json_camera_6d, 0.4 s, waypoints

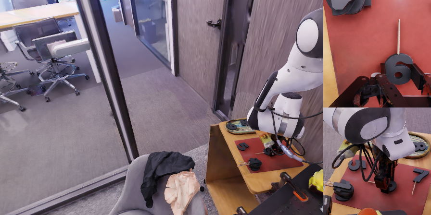R 535 216 955, 11 76 64, -6 -63 77, 43. Camera 839, -10 -76 -64
{"arm": {"position": [0.535, 0.216, 0.955], "rotation": [-0.992, 0.123, 0.024, -0.060, -0.634, 0.771], "gripper": 0.043}}

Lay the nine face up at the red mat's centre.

{"arm": {"position": [0.534, 0.213, 0.953], "rotation": [-0.992, 0.122, 0.020, -0.062, -0.633, 0.772], "gripper": 0.002}}
